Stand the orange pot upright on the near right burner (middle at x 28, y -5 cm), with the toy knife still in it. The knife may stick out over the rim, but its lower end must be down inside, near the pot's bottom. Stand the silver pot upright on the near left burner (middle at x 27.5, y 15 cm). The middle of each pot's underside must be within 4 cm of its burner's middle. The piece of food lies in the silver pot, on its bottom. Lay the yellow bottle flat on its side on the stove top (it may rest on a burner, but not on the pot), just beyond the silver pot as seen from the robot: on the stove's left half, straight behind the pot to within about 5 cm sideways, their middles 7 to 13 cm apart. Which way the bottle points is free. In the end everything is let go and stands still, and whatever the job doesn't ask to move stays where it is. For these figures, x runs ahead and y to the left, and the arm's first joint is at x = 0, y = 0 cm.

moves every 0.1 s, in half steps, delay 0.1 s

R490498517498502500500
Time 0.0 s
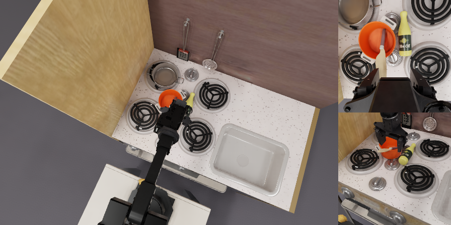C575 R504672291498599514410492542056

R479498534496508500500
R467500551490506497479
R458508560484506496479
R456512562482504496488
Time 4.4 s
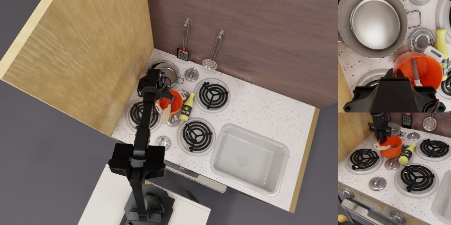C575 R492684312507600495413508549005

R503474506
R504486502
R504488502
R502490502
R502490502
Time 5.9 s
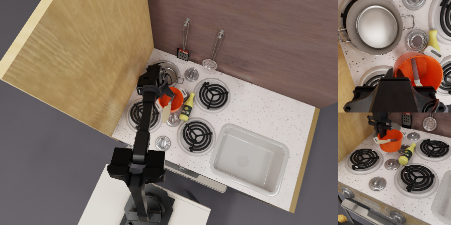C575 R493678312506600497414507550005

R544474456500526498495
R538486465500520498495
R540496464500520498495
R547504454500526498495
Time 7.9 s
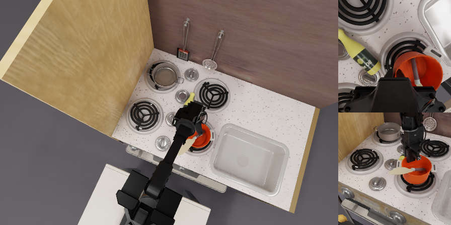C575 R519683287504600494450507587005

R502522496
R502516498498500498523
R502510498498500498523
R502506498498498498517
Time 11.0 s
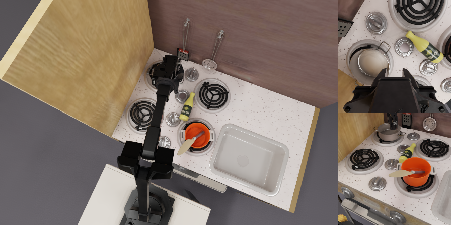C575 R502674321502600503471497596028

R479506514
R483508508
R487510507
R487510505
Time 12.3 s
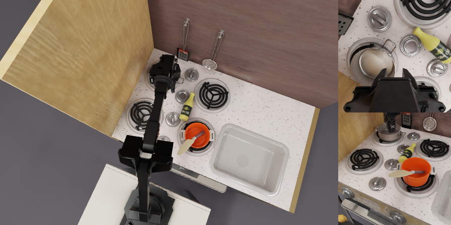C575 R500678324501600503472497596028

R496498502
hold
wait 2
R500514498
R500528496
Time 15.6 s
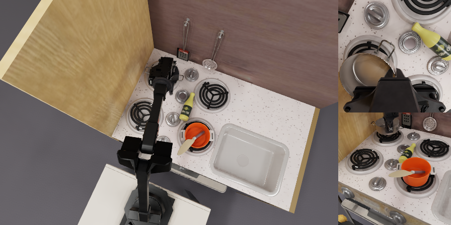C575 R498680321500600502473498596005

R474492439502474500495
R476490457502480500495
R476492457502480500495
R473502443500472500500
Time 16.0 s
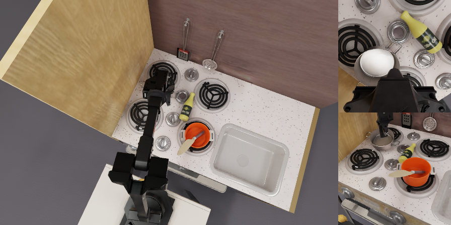C575 R494678311500600503460497592000

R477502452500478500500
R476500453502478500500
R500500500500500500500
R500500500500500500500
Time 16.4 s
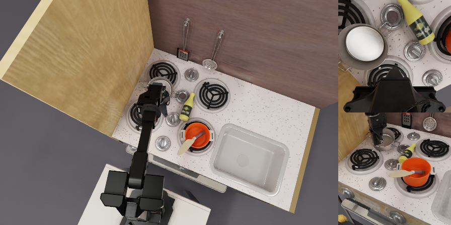C575 R491678302500600503447497585000

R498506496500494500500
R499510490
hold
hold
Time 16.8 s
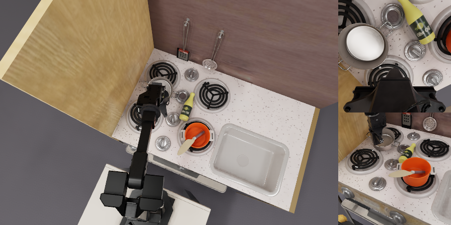C575 R490679302500600503447498584000

R498496516502504500500
R499490532504508500500
R497486554508520501514
R496490566510532503512
R493494570512532503523
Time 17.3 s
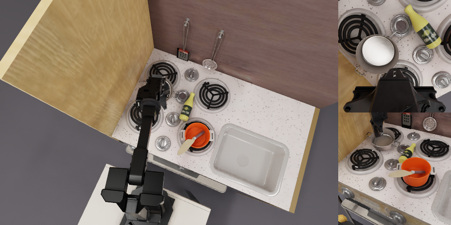C575 R491674313500599512458489590011

R492496562510528503516
R494502540506518503509
R495510532504514502500
R497512534504516502500
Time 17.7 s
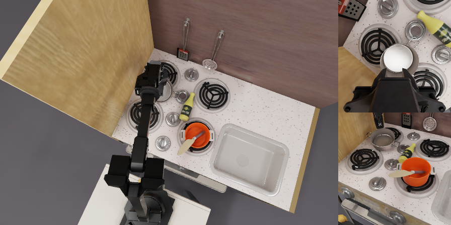C575 R491671322500598519473482595027

R495512534504514500500
R497512528502510500500
R496512520500508500500
R499516514
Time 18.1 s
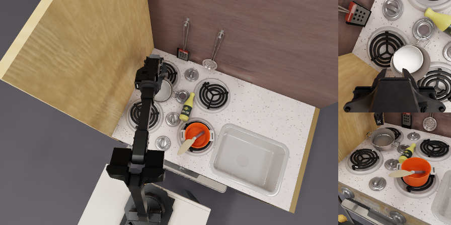C575 R490672327500597523483478596027

R497522510
R499522510500500498500
R499524508
R499520510500502498500
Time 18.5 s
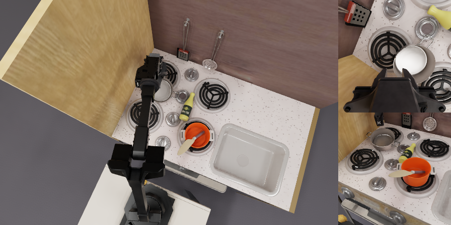C575 R490674329500597522485478596027

R499516508
R500512504
R500510502
R502508502
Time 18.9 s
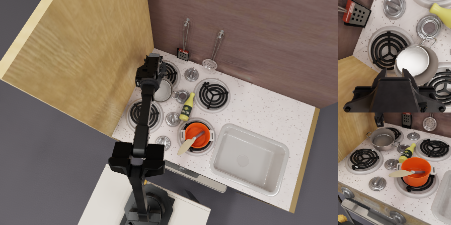C575 R490675330500597523486478596027

R500508502
R500508502
R500506502
R500504502
hold
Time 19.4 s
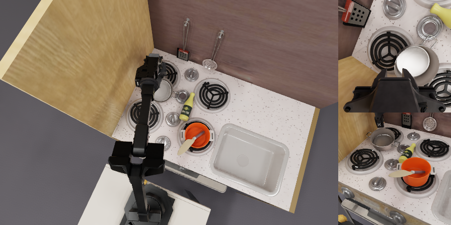C575 R490676330501598522486478597027

hold
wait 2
R502512502
R502526504
R503540506
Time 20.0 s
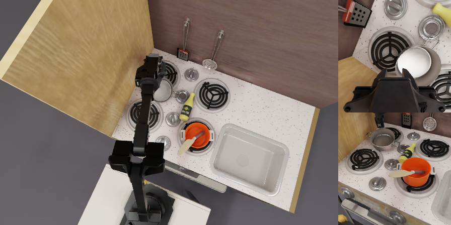C575 R490677331501597523485477596027

R503548508
R503542506
R502532502
R502512500500500502473
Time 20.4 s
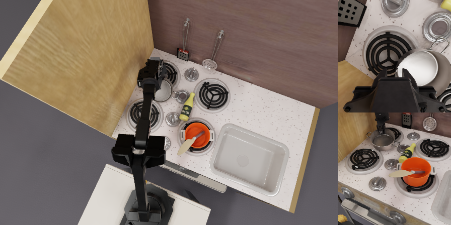C575 R490685333501597522485478596027

R502504500500500500473
R502500500500502500487
R502500498500500502495
R502500500500500500495
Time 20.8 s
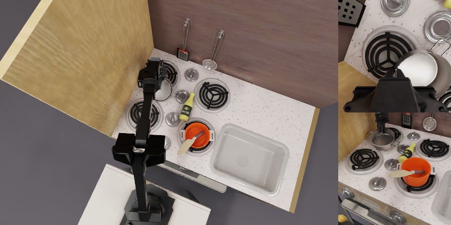C575 R490686333501597523485478596006

R502500500500502500495
R502480500
R502460500
R502446502
R502438502
R502454502
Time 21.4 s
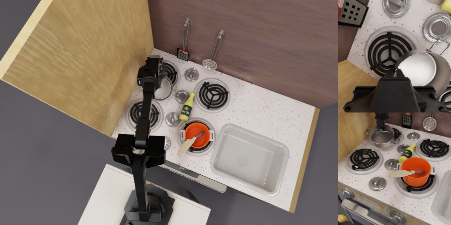C575 R490682333501598522486479597006

R502476500
R502490498
R502490498
R502490498
R502490498
R502492498
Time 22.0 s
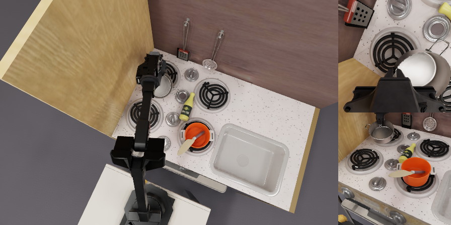C575 R490678333501597523485478596005

R500494500
hold
hold
hold
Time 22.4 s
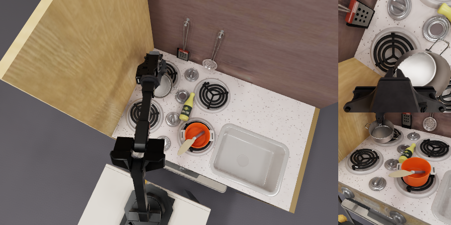C575 R490677333501597523485477596005

hold
R492502481496502502495
R483504464494506501495
R475506447488512503495
R466508438484514502495
R464508440484512502495
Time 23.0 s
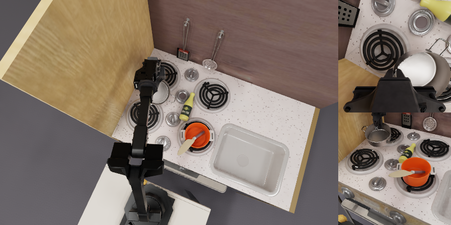C575 R488678326501599517495483598005

R466512440484512502495
R469514445484514502495
R471516449484512500495
R476512461488508501495
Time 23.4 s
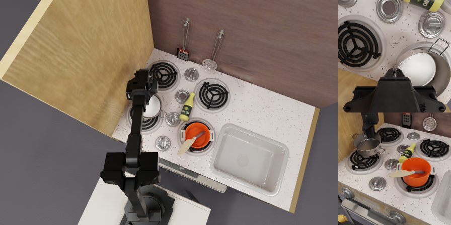C575 R482681313500600504508496600005

R481516472492504501495
R486518481496502502495
R486520483496502502495
R487516485
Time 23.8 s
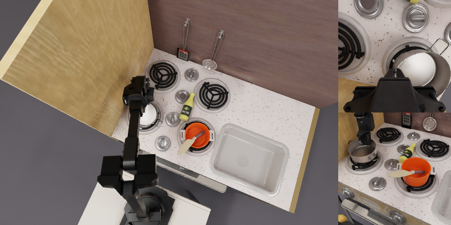C575 R480684308500600498511502599005

R489514491498500502495
R490510495
R492512499
R494518499
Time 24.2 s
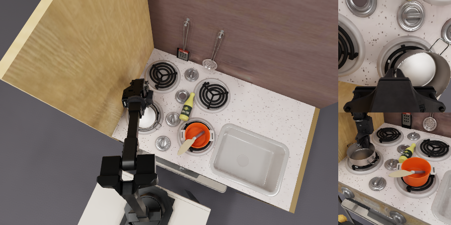C575 R480686306500600497511503599005

R494520499
R494516497
R494514497498500500523
R494512497498500500523
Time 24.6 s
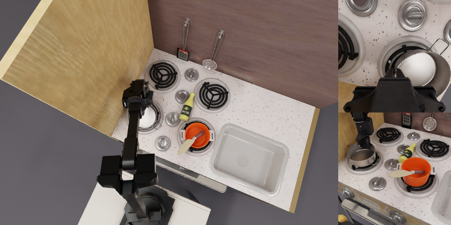C575 R480687307500600498511502599008

R492510499500500502517
R494510499
R494510499
R496508498
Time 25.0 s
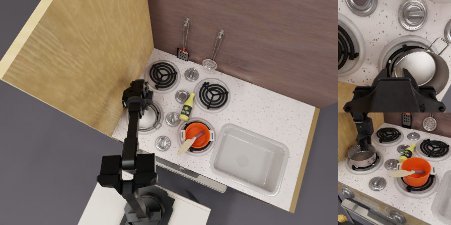C575 R479687307500600498512501599028

R496506498
R498502500
hold
hold
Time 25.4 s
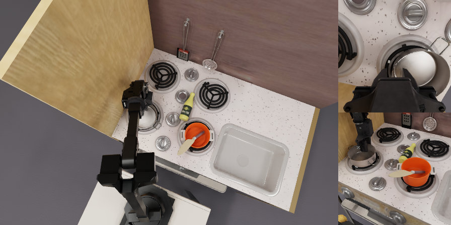C575 R479688307500600498512502599028

hold
R500484500
R500468500
R508450503500484500500
R516438504502470500500
R526444505504468500500
R534456501504468500500
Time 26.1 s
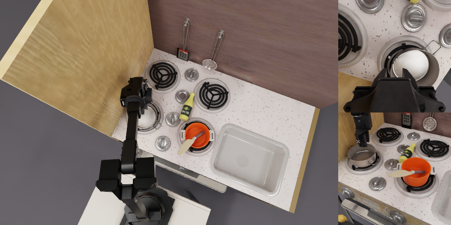C575 R479681306500600497497503600028

R544466500504470500509
R548470499502470500509
R551476497502470500509
R553482497502470500505
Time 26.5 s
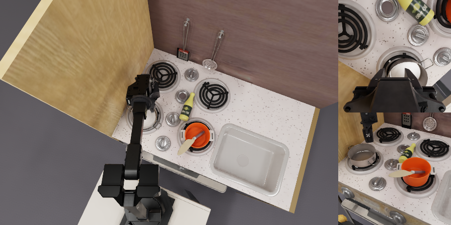C575 R486676306500600497467503594038

R553484497502470500507
R553486497502470500505
R553490495502470500507
R553492495502470500505
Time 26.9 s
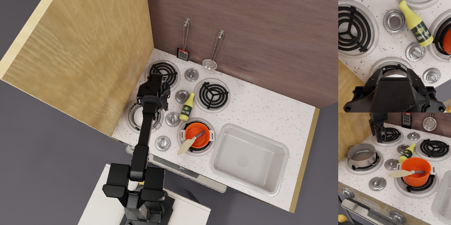C575 R493675305500600498443502582047

R553494495500470500506
R553496495500470500500
R551502493500470502500
R551504493500470502500
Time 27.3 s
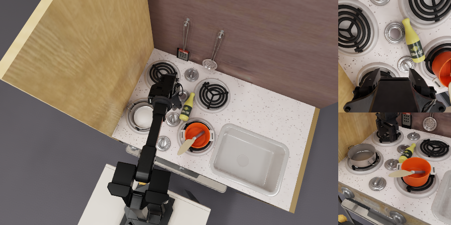C575 R500674305501600499425501567052

R551510493500470500500
R551512493500470500500
R547514493500476502500
R541516496500484500500
